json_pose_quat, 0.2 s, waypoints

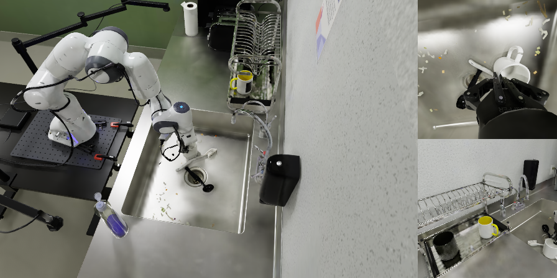R 507 60 -81, 0 0 -100, 17 98 0, 7. Camera 751 -725 1194, -9 56 -82, 99 16 0
{"arm": {"position": [0.507, 0.060, -0.081], "rotation": [0.001, 0.087, 0.996, -0.002], "gripper": 0.007}}

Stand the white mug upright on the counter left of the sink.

{"arm": {"position": [0.507, 0.060, -0.051], "rotation": [-0.001, 0.085, 0.996, -0.002], "gripper": 0.000}}
